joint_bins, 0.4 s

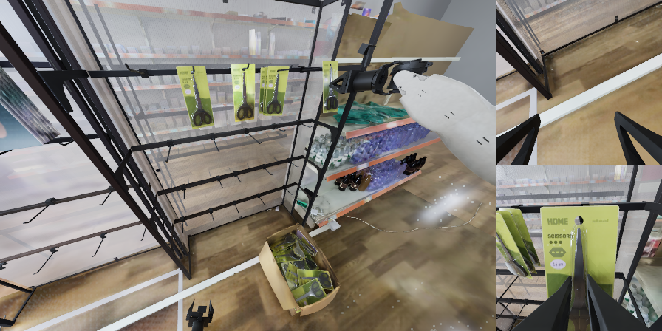R joints -67 -68 39 97 -88 -38 -9, 729 -389 1197, 95 29 -15, 29 -96 -4, 19. L joints 8 6 -3 -7 -19 -53 -14, 397 294 147, 93 -2 -37, -14 -95 -28, 89. Torso joints -530. Base. Head -9 35. Camera 158 51 1257, 80 -13 -58, -17 -99 -1

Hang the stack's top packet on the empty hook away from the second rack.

126 128 129 125 129 128 130 0 128 128 128 128 128 128 128 253 128 128 128 128 128 128
